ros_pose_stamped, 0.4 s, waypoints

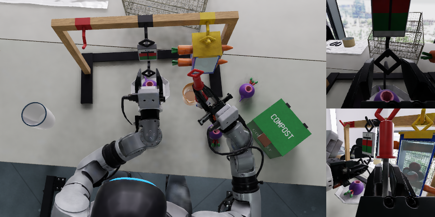R 331 -105 208, 69 69 24, 69 -72 8, 8. L 372 24 165, 99 14 0, 14 -99 0, 37. Camera 86 -43 927, 24 2 -97, 10 -100 0
right_pose: {position: {x: 0.3314, y: -0.1045, z: 0.2082}, orientation: {x: -0.560, y: -0.261, z: -0.739, w: 0.270}}
right_gripper: {position: 0.0082}
left_pose: {position: {x: 0.3717, y: 0.0244, z: 0.1649}, orientation: {x: -0.706, y: -0.050, z: -0.705, w: 0.052}}
left_gripper: {position: 0.0371}

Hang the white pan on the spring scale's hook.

right_pose: {position: {x: 0.3314, y: -0.1045, z: 0.2080}, orientation: {x: -0.560, y: -0.261, z: -0.738, w: 0.270}}
right_gripper: {position: 0.0000}
left_pose: {position: {x: 0.3732, y: 0.0206, z: 0.1657}, orientation: {x: -0.710, y: -0.046, z: -0.701, w: 0.049}}
left_gripper: {position: 0.0000}
